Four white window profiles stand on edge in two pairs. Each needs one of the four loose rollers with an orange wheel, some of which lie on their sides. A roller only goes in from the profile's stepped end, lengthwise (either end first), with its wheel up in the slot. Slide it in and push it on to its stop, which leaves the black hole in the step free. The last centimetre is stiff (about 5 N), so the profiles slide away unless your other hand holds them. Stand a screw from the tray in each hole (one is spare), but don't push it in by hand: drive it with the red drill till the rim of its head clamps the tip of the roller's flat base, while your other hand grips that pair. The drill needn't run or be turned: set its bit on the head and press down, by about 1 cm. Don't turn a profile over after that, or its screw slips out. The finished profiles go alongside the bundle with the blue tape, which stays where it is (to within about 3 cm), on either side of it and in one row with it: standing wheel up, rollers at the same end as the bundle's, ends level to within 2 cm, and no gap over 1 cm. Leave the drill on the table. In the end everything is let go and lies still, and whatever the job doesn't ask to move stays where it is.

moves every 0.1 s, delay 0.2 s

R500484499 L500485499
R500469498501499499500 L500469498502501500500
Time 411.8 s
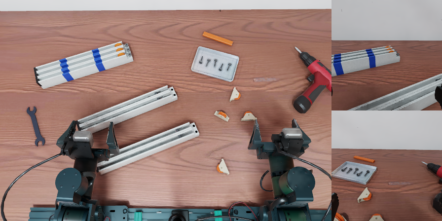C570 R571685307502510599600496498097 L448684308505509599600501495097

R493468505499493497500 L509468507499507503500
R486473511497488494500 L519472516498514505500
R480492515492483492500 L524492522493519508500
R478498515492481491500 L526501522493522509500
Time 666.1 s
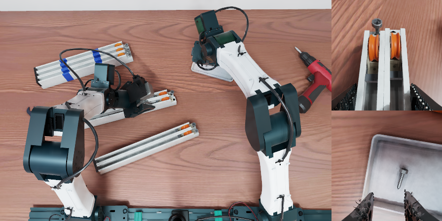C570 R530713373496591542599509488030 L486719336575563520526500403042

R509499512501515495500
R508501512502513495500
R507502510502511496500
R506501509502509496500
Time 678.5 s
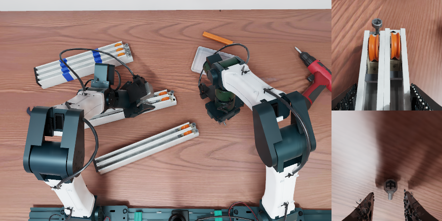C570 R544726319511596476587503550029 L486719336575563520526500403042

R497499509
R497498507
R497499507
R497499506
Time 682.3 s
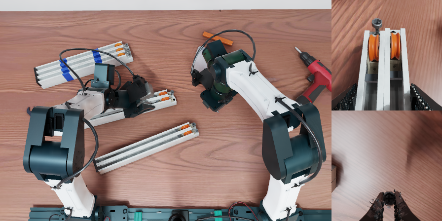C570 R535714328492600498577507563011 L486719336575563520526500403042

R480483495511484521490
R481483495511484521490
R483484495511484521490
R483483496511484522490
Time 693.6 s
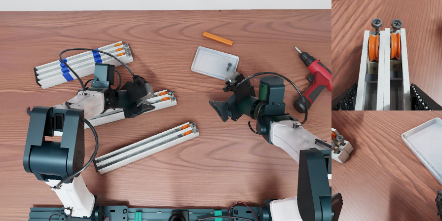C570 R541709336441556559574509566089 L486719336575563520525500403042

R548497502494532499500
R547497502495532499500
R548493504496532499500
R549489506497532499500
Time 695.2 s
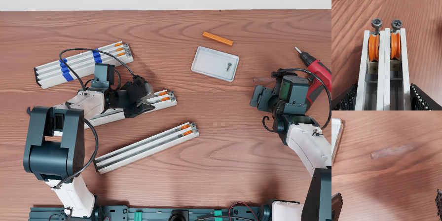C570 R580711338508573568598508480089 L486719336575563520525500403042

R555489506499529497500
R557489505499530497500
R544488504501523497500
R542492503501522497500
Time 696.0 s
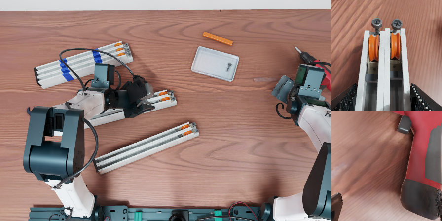C570 R603713339535579550582501442089 L486719336575563520525500403042

R526499503501511497500
R523497504502509497500
R520495505503508497500
R518495506504507497500
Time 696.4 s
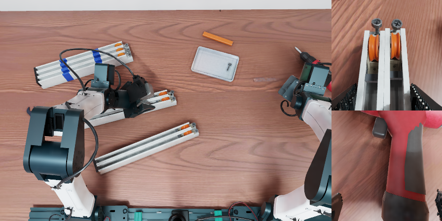C570 R609717338540581544576498435089 L486719336575563520525500403042

R517494508504506497500
R517495508504505497500
R517494509504505497500
R515492508504505497500
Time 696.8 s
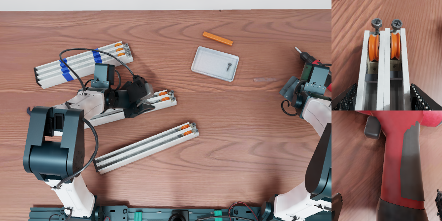C570 R611719339541581542574497433089 L486719336575563520525500403042

R513490507504504497500
R513488506505504497500
R513488506505504497500
R512489504504504497500
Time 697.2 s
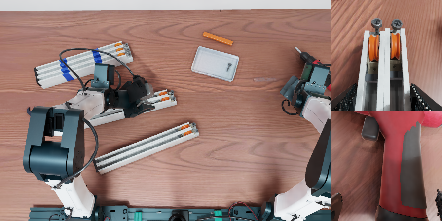C570 R612721339541581542574497433089 L486719336575563520525500403042

R512489504504504497500
R512489504504504497500
R511489504503504497500
R511490503503504497500
R512489504503504497500
R511490504503504498500
R511489504503504497500
R511490503503504497500
R511490503503504498500
R511490503503504498500
R511490503503504498500
R511490503503504498500
R511490503503504498500
R509491503503503498500
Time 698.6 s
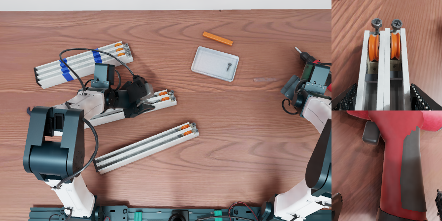C570 R612720340542580543574497432089 L486719336575563520526500403042

R506494502502502498500
R503496501
R503496502
R502496502
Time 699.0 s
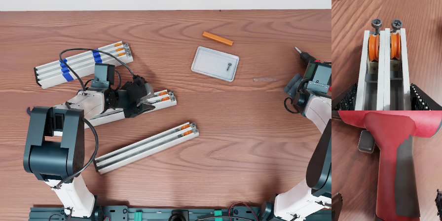C570 R614719340544579542572497431089 L486719336575563520526500403042

R502496502
R502496502
R502496502
R502496502
R502496502
R501496502
R501497501
R501497501
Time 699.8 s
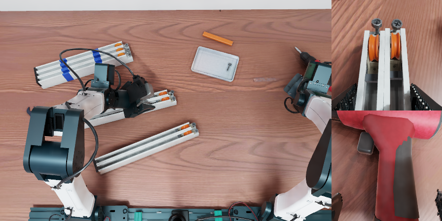C570 R615719340544579543572497431089 L486719336575563520526500403042

R500498501
R500498501
R500498501
R500498501
R500498501
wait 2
R503504503
R507509506
R508515507
R507522505
R503518502497499501500
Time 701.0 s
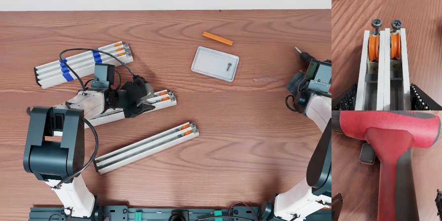C570 R617718343546577545571499430089 L486719336575563520526500403042

R502515502497499501500
R502514504
R503515504
R502514501498498501500
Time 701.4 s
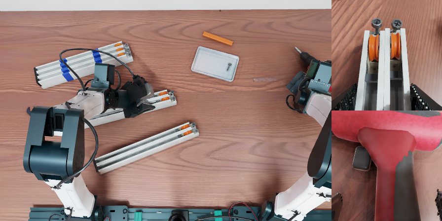C570 R619721344546577544570499429089 L486719336575563520526500403042

R501514500498498501500
R501514501497497501500
R500517501496497502500
R500516502497497501500
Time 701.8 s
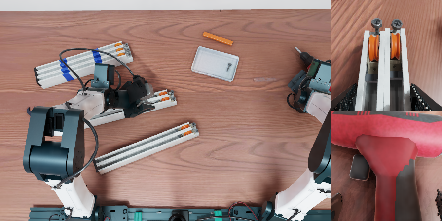C570 R620723346547576544569499428089 L486719336575563520526500403042

R499513502497497501500
R497511500497497502500
R497510499497497502500
R497510498497497502500
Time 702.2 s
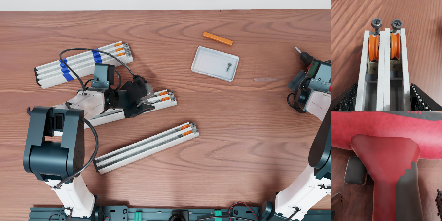C570 R622725347547576544569499428089 L486719336575563520526500403042

R496510498497496502500
R495510498497496502500
R495510498497496502500
R495510498497497502500
R495510498497497502500
R495510498497497501500
R495510498497497501500
R495510498497497502500
R495510498497497502500
R494513497496496502500
R493516497495495502500
R491518496495494502500
R493513497496496502500
R495507498498498502500
R496507497498498502500
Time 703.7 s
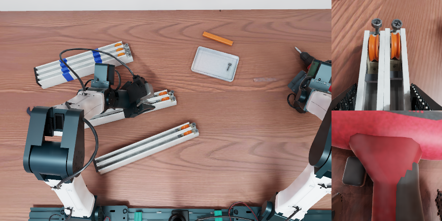C570 R622725347547577544570498428089 L486719336575563520526500403042

R496507498498498502500
R495507498498498502500
R495507497498498502500
R495508497498498502500
R495507498498498502500
R495507497498498502500
R495507497498498502500
R495507498498498502500
R495508497498498502500
R495507498498498502500
R495507497498498502500
R496507497498498502500
R494510496497497502500
R492512495496496503500
R492513495496496503500
R494510496497497502500
R496507497498498501500
R496507497498498501500
R496507497497498501500
R496507497497498501500
R496507497497498501500
R496507497497498501500
R496507497497498501500
R496507497497498501500
R496507497498498501500
R496507497498498501500
R496507497498498501500
R496507497498498501500
R496507497498498501500
R496507497498498501500
R494509495497498502500
R493511494496497503500
R493511493496498503500
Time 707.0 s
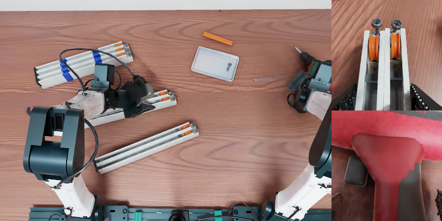C570 R621725347546577544571498429089 L486719336575563520526500403042

R496507495497499502500
R499503498499500500500
R499502498
R499502498
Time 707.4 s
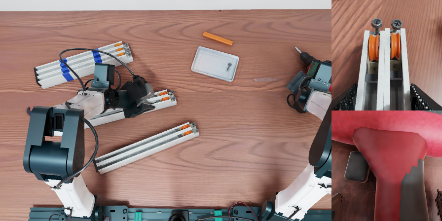C570 R621726347545578544571498430089 L486719336575563520526500403042

R499502498
R499502498
R499502498
R499502498
R499502498
R500502498
R500502498
R500502498
R500502498
R500502498
R500502498
R500502499
R500501499500501500460
R500501499500501500460
R500502499500500501460
R498502501500500502460
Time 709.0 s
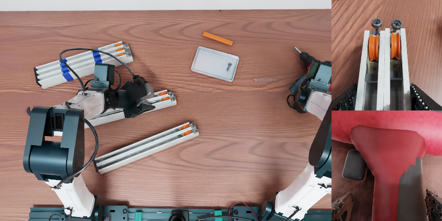C570 R621726346546578543571497430065 L486719336575563520526500403042

R498502501500500502460
R498502501501500501460
R498491502
R498481502500499502490
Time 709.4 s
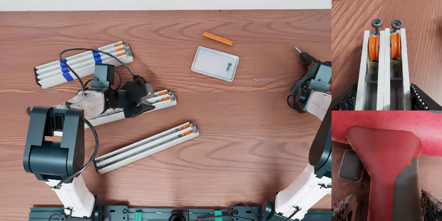C570 R621726346546578543571497430061 L486719336575563520526500403042

R498471502
R499461504
R500453507505499500490
R502445511507500498490
R504437515510500497490
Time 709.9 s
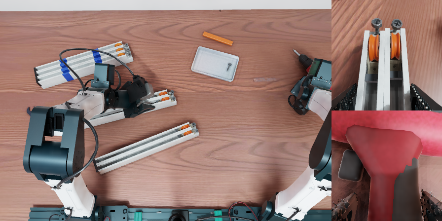C570 R620725343543582537571494430061 L486719336575563520526500403042

R507429519512500496490
R510431523515500494490
R511433528517501493490
R513434530518501492490
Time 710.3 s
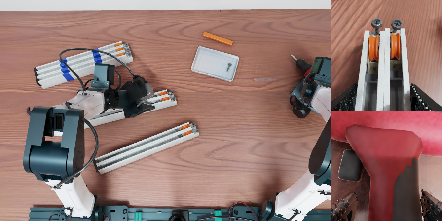C570 R617723339539587531572492431061 L486719336575563520526500403042

R513434529518501492490
R514434529518501492490
R513435529518501492490
R513434530518501492490
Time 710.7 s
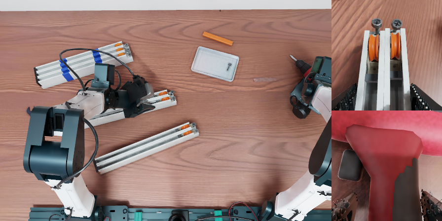C570 R617723338538587530572492432061 L486719336575563520526500403042

R513435530518501492490
R514435529518501492490
R514435529518501492490
R513435530518501492490
R513435530518501492490
R513435530518501492490
R500500500500500500490
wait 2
R500498501
R505472511505500498490
R512421525514501494490
R514393530520501491490
R515398533523501490490
R516407534525502489490
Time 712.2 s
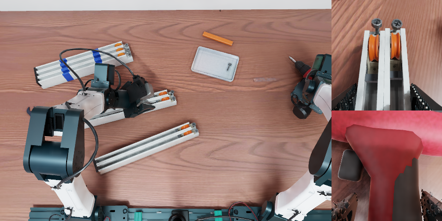C570 R616721337536590526573490432061 L486719336575563520526500403042

R514425528521502491490
R511441520516502492490
R511447518514502493490
R511447518514502493490
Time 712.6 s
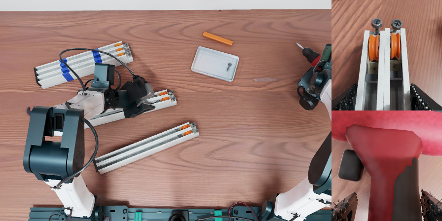C570 R618710341539586533573494432061 L486719336575563520526500403042

R511447518515502493490
R511446520515502493490
R511446520515502493490
R511446520515502492490
